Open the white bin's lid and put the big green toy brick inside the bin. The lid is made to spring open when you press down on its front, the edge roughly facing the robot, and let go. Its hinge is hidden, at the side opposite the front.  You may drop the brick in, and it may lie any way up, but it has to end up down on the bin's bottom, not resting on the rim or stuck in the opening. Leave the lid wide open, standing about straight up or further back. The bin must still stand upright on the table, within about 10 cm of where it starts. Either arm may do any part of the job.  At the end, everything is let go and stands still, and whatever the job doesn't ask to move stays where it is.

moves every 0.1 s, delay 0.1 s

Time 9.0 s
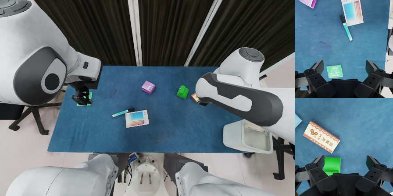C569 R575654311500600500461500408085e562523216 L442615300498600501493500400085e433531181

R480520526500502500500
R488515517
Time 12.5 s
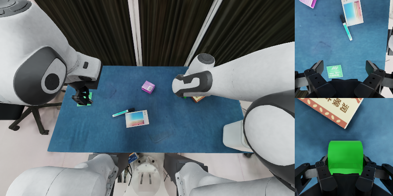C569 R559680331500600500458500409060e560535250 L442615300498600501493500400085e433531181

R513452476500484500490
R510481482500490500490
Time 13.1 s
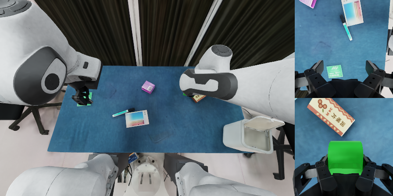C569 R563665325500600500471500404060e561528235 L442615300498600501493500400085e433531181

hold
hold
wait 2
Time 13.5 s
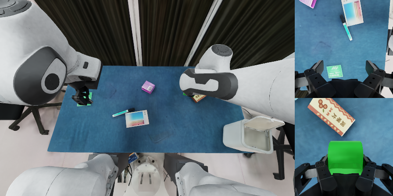C569 R563665325500600500471500404060e561528235 L442615300498600501493500400085e433531181

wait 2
R509487486500492500490
R518475472500484500490
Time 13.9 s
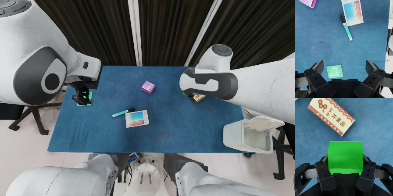C569 R563664325500600500473500404060e561527233 L442615300498600501493500400085e433531181

R525467463500482500490
R523469466500482500490
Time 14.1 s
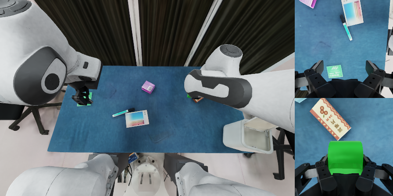C569 R568658318500600500486500401060e561525225 L442615300498600501493500400085e433531181

R521473469500482500490
R523473468500482500490
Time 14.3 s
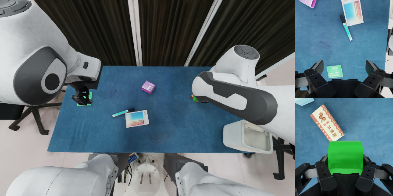C569 R572652311500600500500500400060e562523214 L442615300498600501493500400085e433531181

R525473466500482500490
R524473466500482500490
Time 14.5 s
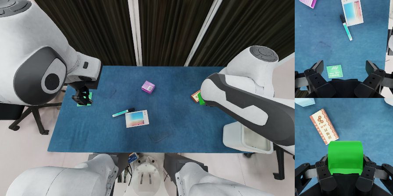C569 R577646304500600500514500401060e562523203 L442615300498600501493500400085e433531181

R524474467500482500490
R525474467500482500490
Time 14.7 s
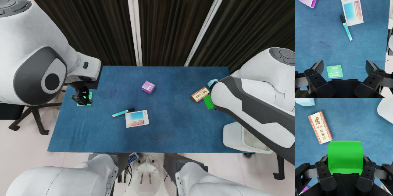C569 R582640297500600500527500404060e561524193 L442615300498600501493500400085e433531181

R523478470500484500490
R520481474500486500490
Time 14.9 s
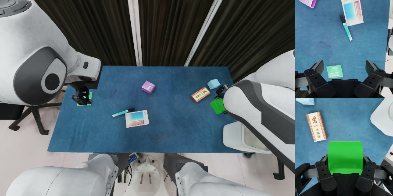C569 R588635290500600501539500408060e561526183 L442615300498600501493500400085e433531181

R517486479499488500490
R518486479499488500490
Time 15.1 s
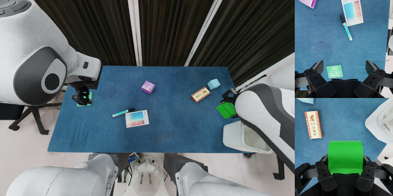C569 R591631286500600501547500412060e561528177 L442615300498600501493500400085e433531181

R520485477500487500490
R519485477501488500490
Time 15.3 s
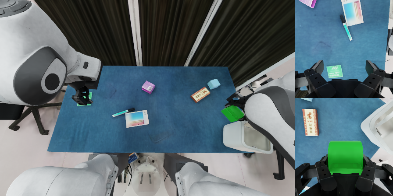C569 R595628281500600500557500418060e560531171 L442615300498600501493500400085e433531181

R519487477500488500490
R521488477500487500490
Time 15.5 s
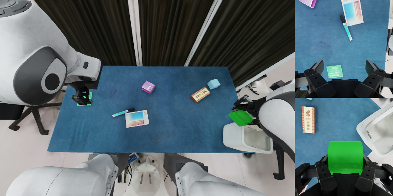C569 R599625276500600500564500423060e560534165 L442615300498600501493500400085e433531181

R521488478500488500490
R522489477500488501490
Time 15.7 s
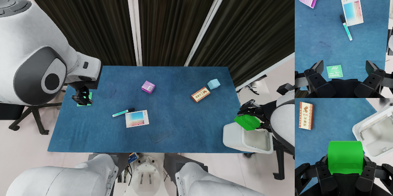C569 R603622271500600500571500430060e559536162 L442615300498600501493500400085e433531181

R523492477500487500490
R524493479500489500490
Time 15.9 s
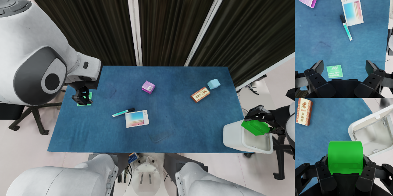C569 R608620266500600500577500437060e558539158 L442615300498600501493500400085e433531181

R524498479500489500490
R526504479500487500490
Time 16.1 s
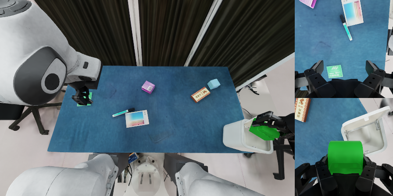C569 R613619262500600500582500443060e558541155 L442615300498600501493500400085e433531181

R526507481500488500490
R523514488500488500490
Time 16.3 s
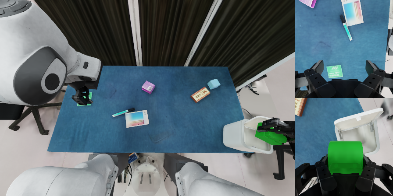C569 R618620257500600500587500451060e558542154 L442615300498600501493500400085e433531181

R521523494500487500490
R520526497500488500490
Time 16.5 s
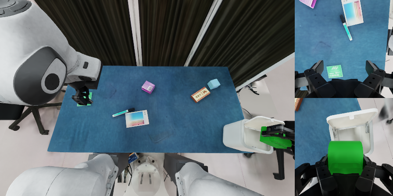C569 R622623255500600500592500460060e560542154 L442615300498600501493500400085e433531181

R516528500500492500490
R511530504500495500490
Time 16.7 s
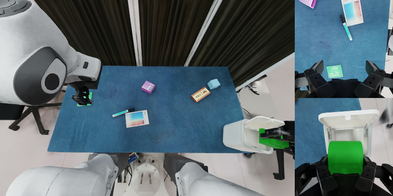C569 R626629254500600500594500467060e562540156 L442615300498600501493500400085e433531181

R508536506500495500490
R506532504
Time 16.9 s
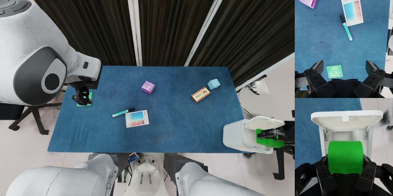C569 R628636255499600500596501471060e565538159 L442615300498600501493500400085e433531181

R503526501
R502521500
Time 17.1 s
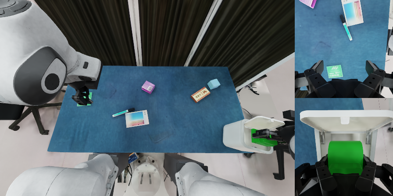C569 R628642255499600500596501472060e567536162 L442615300498600501493500400085e433531181

R501518501
R502511501e508499504
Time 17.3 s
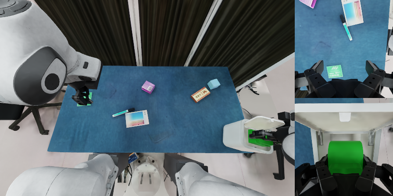C569 R628646255499600500596501472060e568535164 L442615300498600501493500400085e433531181

R502506501e507501500
R502503500500501499517
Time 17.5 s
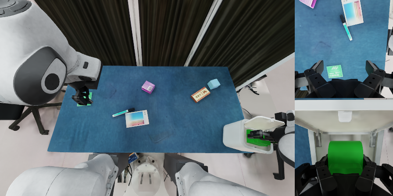C569 R628649255499600500596501472060e570535165 L442615300498600501493500400085e433531181

R502501500500501499517
R501501500500500500517
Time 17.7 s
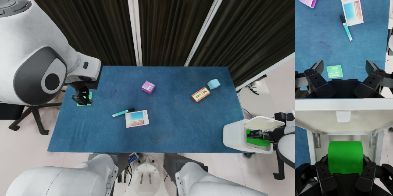C569 R629649255500600500596500472062e570535165 L442615300498600501493500400085e433531181

R501501500500500500513
R501483500
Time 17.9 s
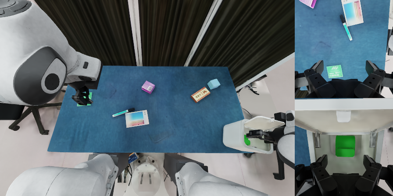C569 R629649255500600500596500472075e570535165 L442615300498600501493500400085e433531181

R501465500
R499447495500500500507
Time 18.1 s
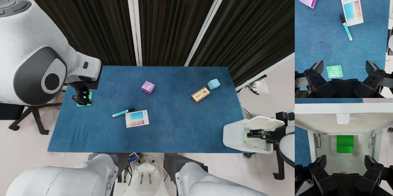C569 R629645256500600500596500472077e569536163 L442615300498600501493500400085e433531181

R497445490500500501507
R496449488500500501506
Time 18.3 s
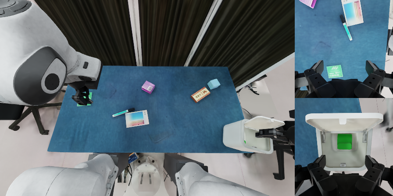C569 R629634255500600500596500471082e566540157 L442615300498600501493500400085e433531181

R496453489
R497475493
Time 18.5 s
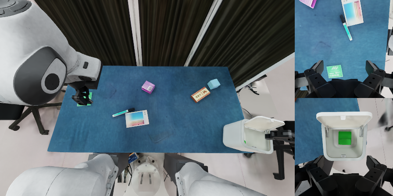C569 R628625253500600501596500471085e563543153 L442615300498600501493500400085e433531181

R498494498
R499505500
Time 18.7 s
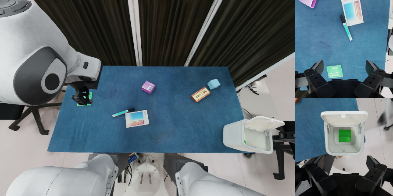C569 R628618251500600500596500472085e562545151 L442615300498600501493500400085e433531181

hold
hold
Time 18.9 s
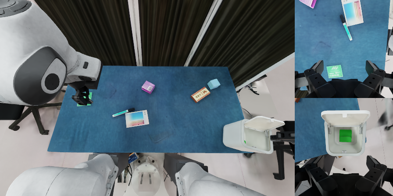C569 R627619251499600500596501472085e562545151 L442615300498600501493500400085e433531181

hold
hold
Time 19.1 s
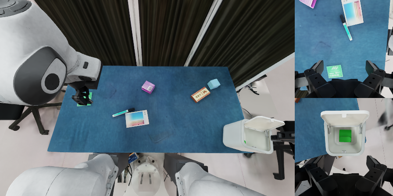C569 R628619251500600500596501472085e562545151 L442615300498600501493500400085e433531181

hold
hold
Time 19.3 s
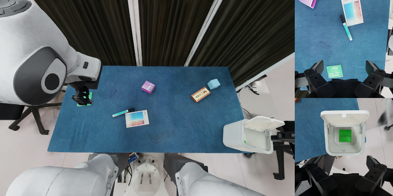C569 R628619251500600500596501472085e562545151 L442615300498600501493500400085e433531181

hold
hold
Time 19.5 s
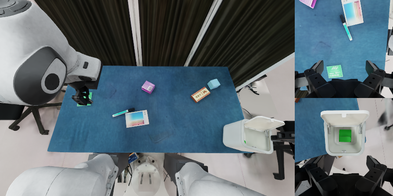C569 R628619251500600500596501472085e562545151 L442615300498600501493500400085e433531181

hold
hold
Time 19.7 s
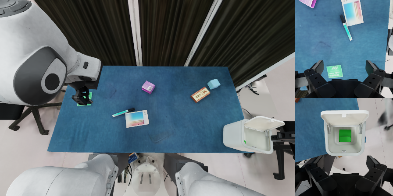C569 R628619251500600500596501472085e562545151 L442615300498600501493500400085e433531181

hold
hold
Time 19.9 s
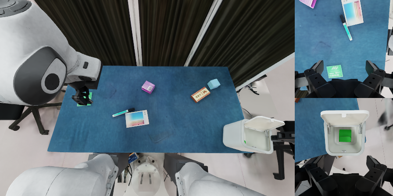C569 R628619251500600500596501472085e562545151 L442615300498600501493500400085e433531181

hold
hold
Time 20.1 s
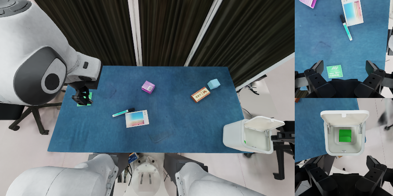C569 R628619251500600500596501472085e562545151 L442615300498600501493500400085e433531181

done
